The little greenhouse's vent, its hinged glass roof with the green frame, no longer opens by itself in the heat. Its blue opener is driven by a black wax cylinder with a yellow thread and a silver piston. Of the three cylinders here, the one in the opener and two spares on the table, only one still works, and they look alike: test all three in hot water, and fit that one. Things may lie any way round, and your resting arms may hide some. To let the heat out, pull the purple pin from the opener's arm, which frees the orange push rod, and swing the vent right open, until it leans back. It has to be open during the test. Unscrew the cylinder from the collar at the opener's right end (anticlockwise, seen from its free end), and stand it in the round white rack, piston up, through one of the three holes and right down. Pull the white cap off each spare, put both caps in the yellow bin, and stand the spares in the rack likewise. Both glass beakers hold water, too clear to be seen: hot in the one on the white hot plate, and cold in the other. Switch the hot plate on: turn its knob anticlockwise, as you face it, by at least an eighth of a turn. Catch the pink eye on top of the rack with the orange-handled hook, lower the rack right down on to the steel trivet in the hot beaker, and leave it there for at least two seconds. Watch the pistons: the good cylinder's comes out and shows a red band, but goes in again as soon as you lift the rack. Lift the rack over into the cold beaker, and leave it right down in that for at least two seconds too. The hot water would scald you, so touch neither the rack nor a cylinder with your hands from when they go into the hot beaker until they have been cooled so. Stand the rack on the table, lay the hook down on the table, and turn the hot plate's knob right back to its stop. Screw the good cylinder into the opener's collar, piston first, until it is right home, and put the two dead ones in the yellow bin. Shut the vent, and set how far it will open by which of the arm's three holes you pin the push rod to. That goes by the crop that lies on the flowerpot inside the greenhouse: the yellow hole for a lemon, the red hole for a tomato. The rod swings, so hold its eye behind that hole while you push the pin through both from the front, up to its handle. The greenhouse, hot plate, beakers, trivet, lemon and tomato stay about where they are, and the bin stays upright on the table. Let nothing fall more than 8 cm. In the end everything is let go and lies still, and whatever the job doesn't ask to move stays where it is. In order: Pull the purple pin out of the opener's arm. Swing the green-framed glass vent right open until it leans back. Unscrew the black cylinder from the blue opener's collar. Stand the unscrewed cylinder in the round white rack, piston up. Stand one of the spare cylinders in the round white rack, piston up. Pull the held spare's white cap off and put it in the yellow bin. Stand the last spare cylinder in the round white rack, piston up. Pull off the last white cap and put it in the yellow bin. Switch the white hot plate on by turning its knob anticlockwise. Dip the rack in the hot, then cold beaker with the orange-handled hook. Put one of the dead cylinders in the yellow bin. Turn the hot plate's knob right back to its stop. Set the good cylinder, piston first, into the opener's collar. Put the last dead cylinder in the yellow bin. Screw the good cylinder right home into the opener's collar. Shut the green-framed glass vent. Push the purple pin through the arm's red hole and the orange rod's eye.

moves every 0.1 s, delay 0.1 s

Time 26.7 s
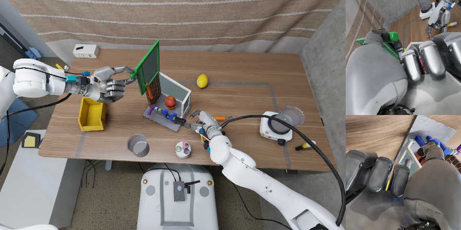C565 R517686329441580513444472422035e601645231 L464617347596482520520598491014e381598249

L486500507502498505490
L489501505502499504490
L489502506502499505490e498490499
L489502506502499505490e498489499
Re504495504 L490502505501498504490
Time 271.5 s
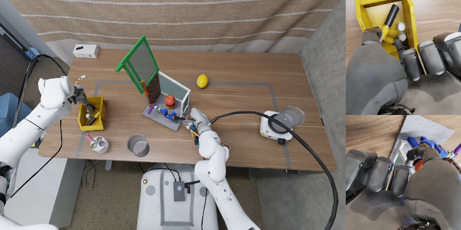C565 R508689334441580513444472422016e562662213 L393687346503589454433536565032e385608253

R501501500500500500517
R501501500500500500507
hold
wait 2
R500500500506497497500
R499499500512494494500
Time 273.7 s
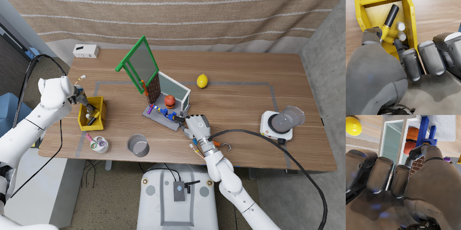C565 R508689334459571557488558420027e588655205 L393687346503589454433536565032e385608253

R499502500514492492500
R500503501508495495481
R499502501502498499481
R498499500501500500495
R498499500500500500495
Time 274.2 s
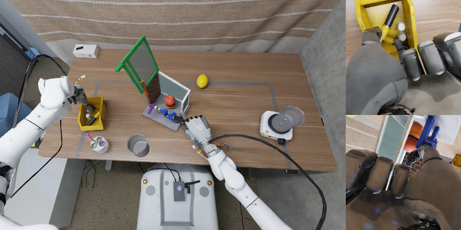C565 R509690334460565564500570429017e591654209 L393687346503589454433536565032e385608253

R498499500500500500495
R498499500494503503490
R498499500488506507490
R498499500485508508490
R498500500485508508504
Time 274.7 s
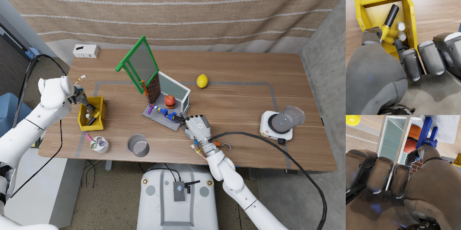C565 R508690334460570559492562422017e589655207 L393687346503589454433536565032e385608253

R498499500485508508500
R498499500485508508500
R498499500485508508500
R498500500485508508500
R498500500485508509500
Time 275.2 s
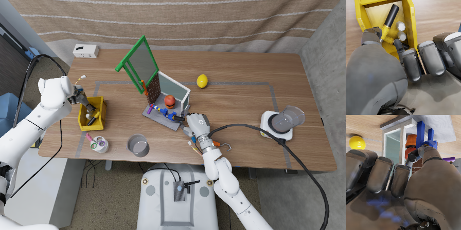C565 R508690334457578545473537411017e583657202 L393687346503589454433536565032e385608253

R498499500485508509500
R498499500485508508500
R498499500485508508500
R498499500485508509500
R498500500485508509500
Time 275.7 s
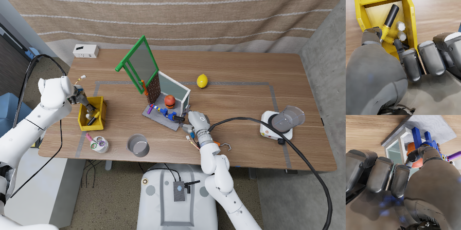C565 R508690334451582530457508410017e573660203 L393687346503589454433536565032e385608253

R498500500484508508500e483505516
R499500500484508508500e484504520
R499500501485508508500
R499500501485508508500
R499500501491505505500
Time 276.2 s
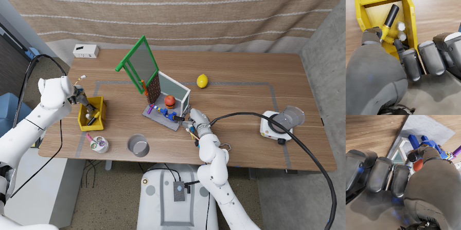C565 R508689334443581516446478419017e565662210 L393687346503589454433536565032e385608253

R499500501497502502500
hold
hold
hold
R499501500500500500516
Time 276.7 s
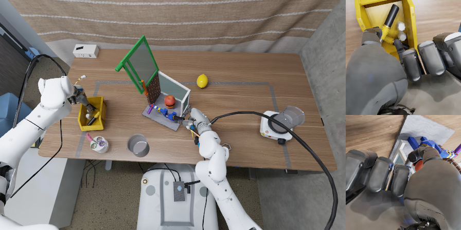C565 R508689334441580513445472421017e563662213 L393687346503589454433536565032e385608253

R499501500500500500516
R499501500500500500507
hold
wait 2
R500499500506497497500
R500499500513493493500
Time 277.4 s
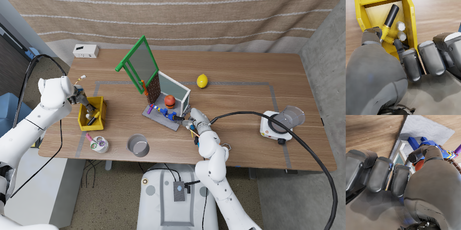C565 R508689335441580514445474421027e564662212 L393687346503589454433536565032e385608253

R502503497515492491500
R504505496515492491500
R503506496514492491500
R504506497514492491500
R503505498515492491500
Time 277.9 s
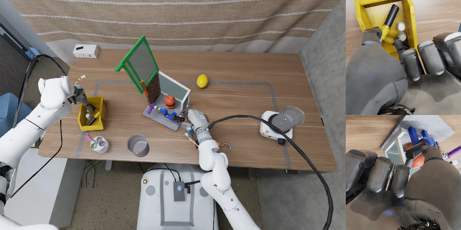C565 R507688335450581529456505410027e572660205 L393687346503589454433536565032e385608253

R504506498515492491500
R504506498515492491500
R504506498515492491500
R503506499515491491500
R503506499515491490500
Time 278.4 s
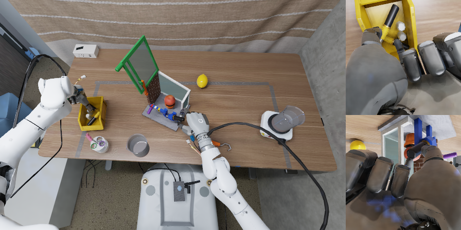C565 R507688335456577546472536411027e582657203 L393687346503589454433536565032e385608253

R502504500515492490500
R501503500515492491500
R501503500515491491500
R502504500515491491500
R502503501515492491500
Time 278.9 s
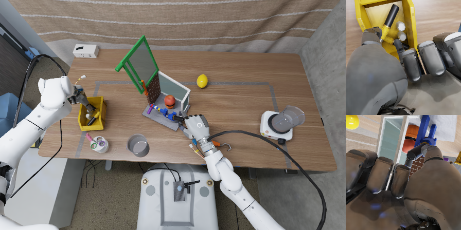C565 R507689334459569560492563423027e589655207 L393687346503589454433536565032e385608253

R502503501515492491500
R502502501515492491500
R502503502516492491500
R502502502509495495480
R502503502502498498480
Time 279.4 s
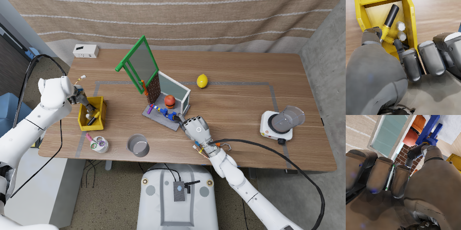C565 R507689334459557571512581442022e592653214 L393687346503589454433536565032e385608253

R501500502500500499495
R502500501500500499495
R502500501500500499495
R501500501494504503504
R501500501487507506500
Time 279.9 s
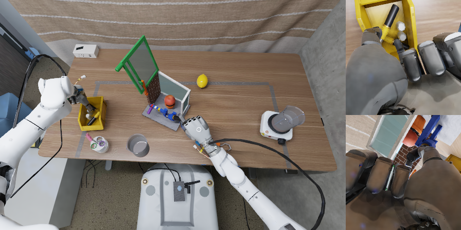C565 R507690334459557571512580442017e592653214 L393687346503589454433536565032e385608253

R501500501484509508500
R501500501484509508500
R502500501484509508500
R502501501484509508500
R502501501483510508500
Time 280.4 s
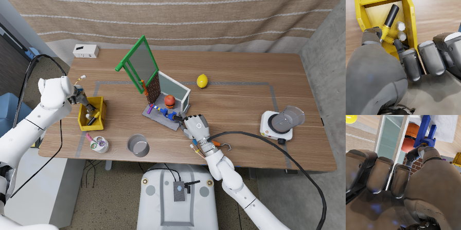C565 R507689334459569559493562422017e589655208 L393687346503589454433536565032e385608253

R502502501483510508500
R503502501483510508500
R503503501483509508500
R504503501483509508500
R504504501483510508500
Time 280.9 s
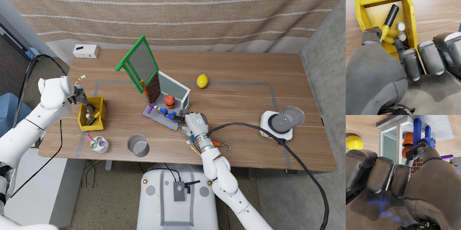C565 R506688334456578544473535410014e582657203 L393687346503589454433536565032e385608253

R504505501483510508500
R504505501483510508500
R504506501482510508500
R505506501482510508500e483505512
R505507500482510508500e484504515
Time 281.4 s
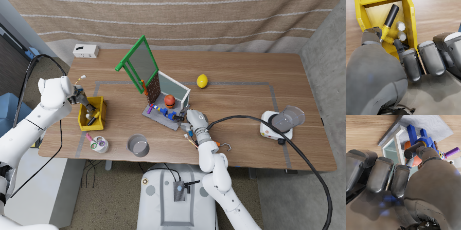C565 R506688335449581529456504410011e572660205 L393687346503589454433536565032e385608253

R505508500482510507500
R505508499482510507500
R505509498482510508500
R505509497488506504500
R505509497495502501500
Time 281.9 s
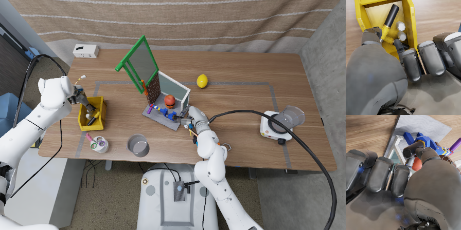C565 R506687336441579515446475420009e563662214 L393687346503589454433536565032e385608253

R504510496
R504510496
R504510496497501499500
R504510496497501499500
R504510496
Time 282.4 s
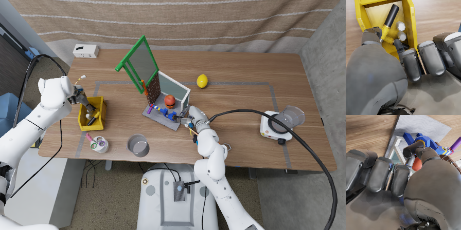C565 R506687336440579514446473421009e563662215 L393687346503589454433536565032e385608253

R504510496
R504510496
R504510496
R504510496
R504510496
R504510496
R504510496498501499525 L506494503504502500500
R504510496498501499525 L511489505509504501500
R503507496498501500510 L523489509512506501500
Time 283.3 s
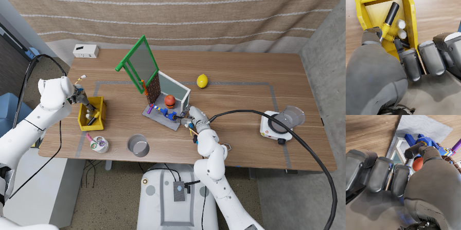C565 R507689335441580514445472421024e563662215 L394685347502591458434533568032e385608252

L531493510514507500500
R500498501 L528496508510506499500
L527498505509505499500
L531496509511504498500
L536497508511505498500
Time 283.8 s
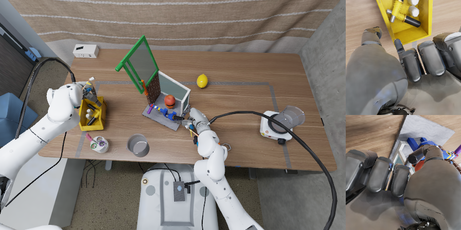C565 R507690335441580513444471422029e563662215 L407681353499598478441517579032e383610247

R503493499501499500500 L537496507512504498500
R506487498 L538494506512504497500
R509485498502499500500 L539494504512504497500
R506491500 L524497502507502498500e505515495
R508495497 L523494500507502497500e505515494
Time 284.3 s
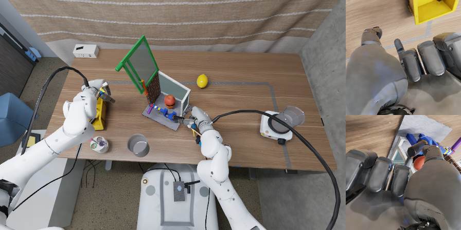C565 R509685334440579514445473421029e565662214 L424677357502600499447502585032e385616245

R511496494 L528488501510502496500
R513495494 L532486501512502496500
R516498489500501500500 L531483499512502496500
R518500484499501501500 L529479497513502496500
R517502484 L525480496512501496500
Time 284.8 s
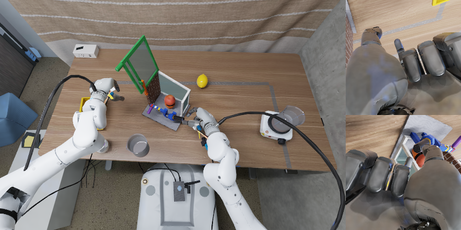C565 R514683331440579514445472421029e569661210 L437670358507598518449488585032e387623242

R521502481499501499500 L520480494511500496500
R525501476498501499500 L517476493512500496500
R525502476 L515476494512501496500e506517482
R522501479499500498500 L511474491513500496500e506518478
R521501480499500497500 L508471489514499495500
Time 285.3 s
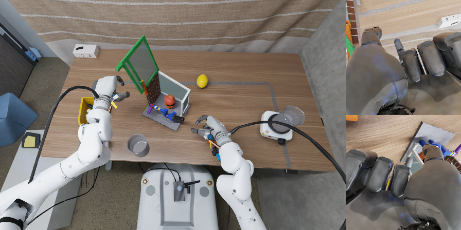C565 R524683321440579513444471422029e575659199 L445657356513591540448472581032e389629235

R516501484 L505476490511499495500
R508501491 L501475489511499495500
R503501497e506498500 L498471488513498495500
Re505499503 L498475489511498496500
L496477489511498496500e510515475
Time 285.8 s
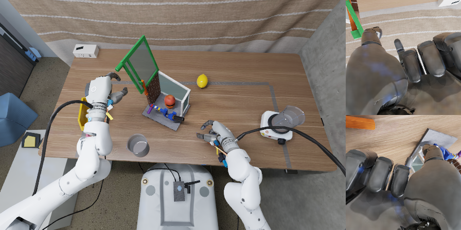C565 R529683316442580512444471422029e579656193 L446642352519578560444458571032e390635224

L493471488514497495500e512517471
L493480490510497495500
L494482491510496496500
L495478491512496496500
L497482492510497496500
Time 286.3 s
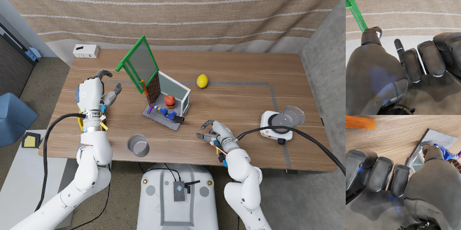C565 R529683316442580512444471422029e579656194 L444629347520561576437448558032e395641214

L499487495510497496500
L501487497510497496500
L503493498508497497500
L503494499506497498500
L503498500503499498500
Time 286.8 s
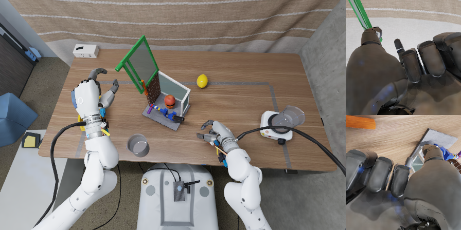C565 R529683316442580512444471422029e579656194 L443621345518546587431443545032e401647211

L504498501503499498500
L505498502504498499500
L507497503504498499500
L507498503504499498500
L505498502504499498500
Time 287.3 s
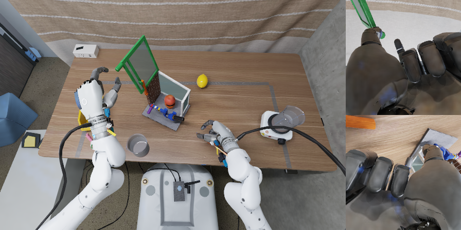C565 R529683316442580512444472422029e579656194 L446620346517539590429442539032e405650212

L503500501
hold
hold
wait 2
L504500507
L506499512
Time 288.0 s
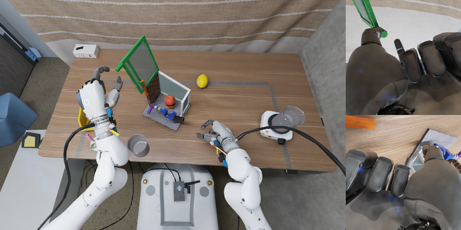C565 R529683316442580512444472422029e579656194 L447619346517537591428442537032e408652214

L507499513
L504499507
L503500506
L503500506
L504500507
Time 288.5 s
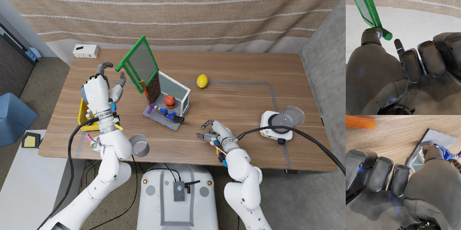C565 R529683316442580512444472422029e579656194 L449619351517537592428442537032e410653219

L504500507
L503501507
L503500507
L502500504499500501474
L501500501499500501474
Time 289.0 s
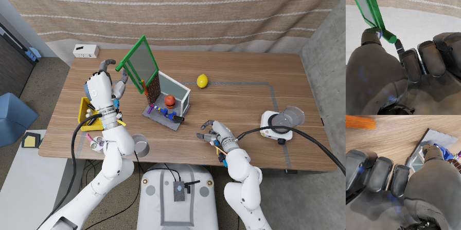C565 R529683316442580512444472422029e579656194 L451619354517537591428441537024e411653222

L500500500500500500494
hold
hold
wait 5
L501499499501500502490
L503499498502500503490
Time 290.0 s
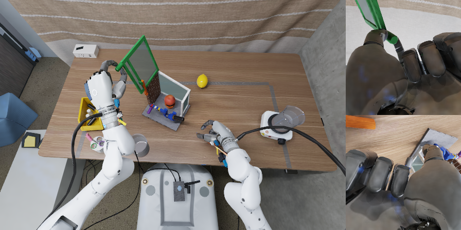C565 R529683316442580512444472422029e579656194 L451619354517537591428441537014e411653222

L507498496503501506490
L510498495504501508490
L514497493506501511490
L517497492507502513490
L521498491508503515490
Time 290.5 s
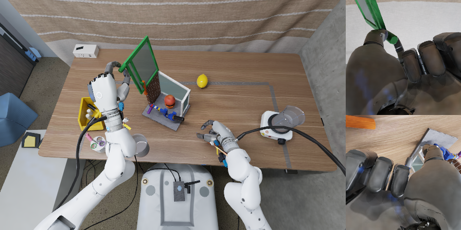C565 R529683316442580512444472422029e579656194 L455618352513532594437430533014e409652222

L522499489509503517490
L524501488510503518490
L524502489510503518490
L524503489510503518490
L523505489510503518490
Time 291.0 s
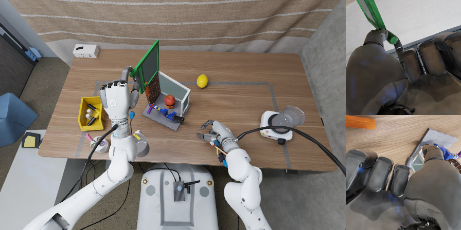C565 R529683316442580512444472422029e579656194 L466618346510520598462410522014e405649224

L523506489509503518490
L523507489509503518490
L522509489510503518490
L522510489510503518490
L521512490510503518490
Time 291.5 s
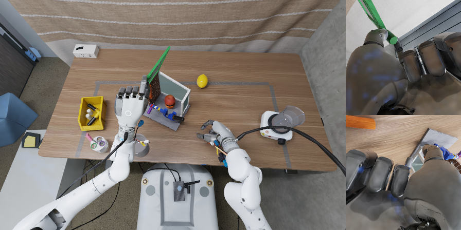C565 R529683316442580512444472422029e579656194 L477621341510506599493400506014e402646226

L520513490510503517490
L519514490510503518490
L519515491509503518490
L518517491509503518490
L518519491509503518490
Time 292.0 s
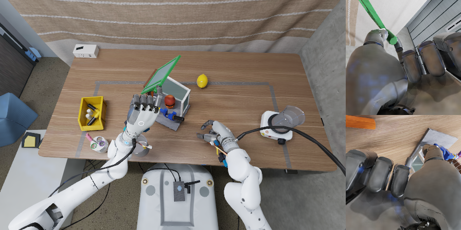C565 R529683316442580512444472422029e579656194 L486628336515492599525404489014e400644230

L517521492508503518490
L516522492507502519490
L515524493506502519490
L514525493506502519490
L512526494506502519490
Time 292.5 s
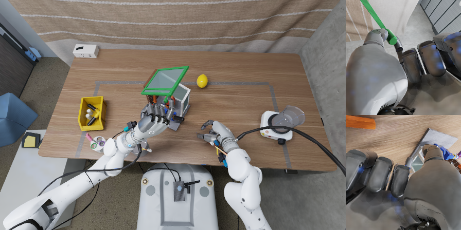C565 R529683316442580512444472422029e579656194 L494639332522484596554420474014e397641232

L511527495506502519490
L509528496506502519490
L508528496506502519490
L505528498506502519490
L504529498506502518490
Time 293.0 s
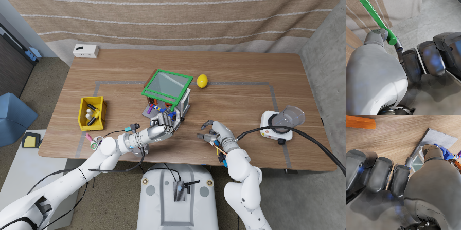C565 R529683316442580512444472422029e579656194 L499652329531482593576446464014e394637234

L502529499506502518490
L500527500505502517490
L500517500503501511490
L499513501503500509490
L499514501503501509490
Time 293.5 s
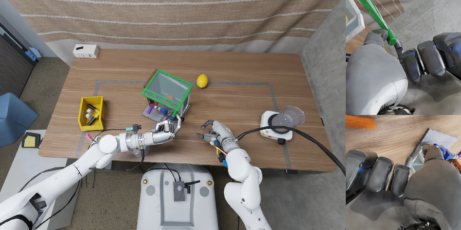C565 R529683316442580512444472422029e579656194 L500664329539483591586472458014e392634236

L498513501503501509490
L499508501502500506490
L499506501501500504504
L498508501502500505500
L498509501502500505500
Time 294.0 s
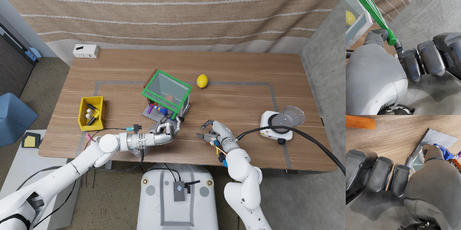C565 R529683316442580512444471422029e579656194 L499669329542483589588484456014e391633237

L499507501501500504500
L498507501501500504500
L498506501501501505500
L499504501501500503500
hold
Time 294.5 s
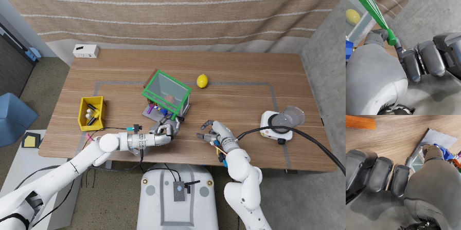C565 R529683316442580512444472422029e579656194 L499672329544485589589491455014e391632237

hold
hold
hold
L500500500500500500524
L500500500500500500524
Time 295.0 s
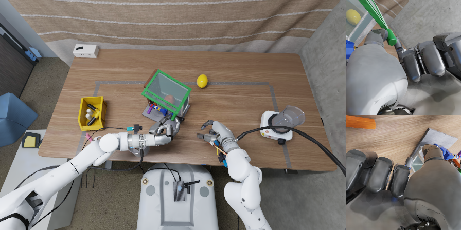C565 R529683316442580512444472422029e579656194 L498672329544484589589492455017e391632237

L500500500500500500511
hold
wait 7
L496500492
L492500484
L489502480
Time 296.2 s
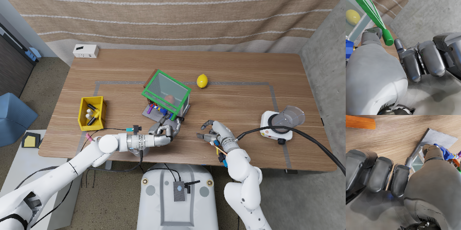C565 R529683316442580512444472422030e579656194 L498672328543484589589492455031e390631236

L489504480
L492502488497499498495
L494500496494497496495
L494495502491494493500
L493493504488493491500
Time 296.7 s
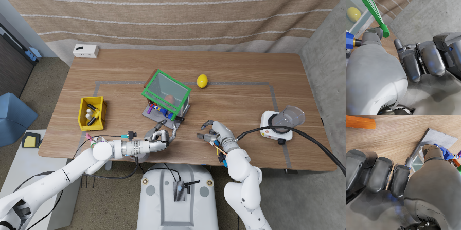C565 R529683316442580512444471422030e579656194 L493671323540487591590485458029e387627232

L491493505487493490500
L490494506487492489500
L489496506486492489500
L489497506486493490500
L488497507486494490500
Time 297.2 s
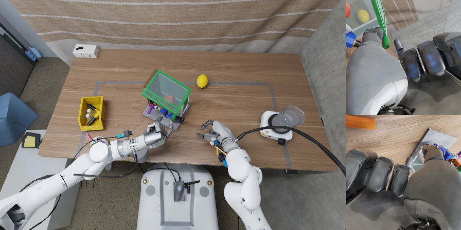C565 R529683316442580512444471422030e579656194 L489667326526504597589459478029e385625229

L488498507486494489500
L487500507486494490500
L487501506486494490500
L487502506486495490500
L487503505486495489500
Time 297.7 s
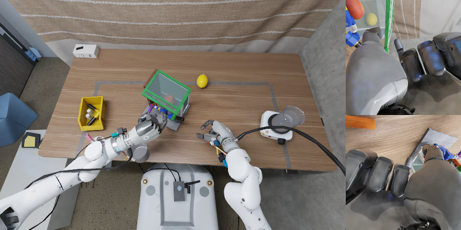C565 R529683316442580512444472422030e579656194 L482667330517525595579439502029e383623228

L487505505486495489500e499500493
L487506504486495489500e499501493
L487506504486495489500
L488507504486496489500
R493492504502498497500 L489508503486497489500
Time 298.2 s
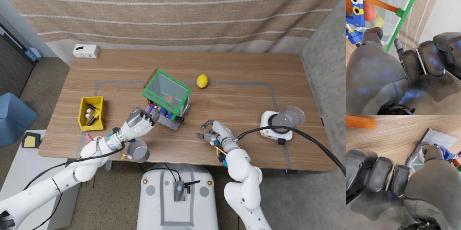C565 R529683316442580512444472422030e580656195 L475669333517546587564427526029e382622226

R486484508505496494500 L488509502486497489500
R478476513510492492500 L488510501486496489500
R476475515512491490500 L489510501486496489500e501502494
R480476517513491489500 L491510500486497488500e501504493
R481479516513491490500 L492509500486497487500
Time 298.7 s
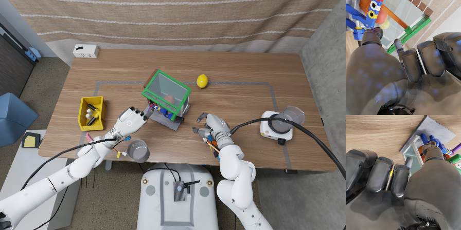C565 R523674322452586520448491415030e583657202 L470673334523563574545426550029e382621225

R487482515514491490500 L493509500487497488500
R489485513514491490500 L494509499487497488500
R490488511514492490500 L495508498486497487500
R490489510515493491500 L496507498486497487500
R488490508515493491500 L497506499487497487500e503507495
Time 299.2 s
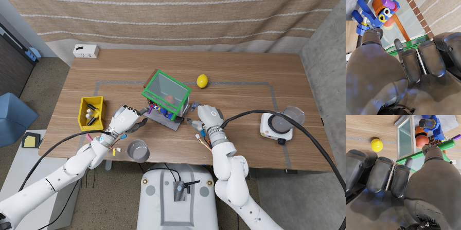C565 R517665329464586536462522410030e588655207 L467677334536573558524433570029e382622223

R487492506514492491500 L498506499488497487500e504509494
R483495503514492491500 L498504500488497486500
R482495502515493491500 L499503501487497486500
R477499498515492492500 L500501502488497486500
R475501497515492492500 L501499503488497486500
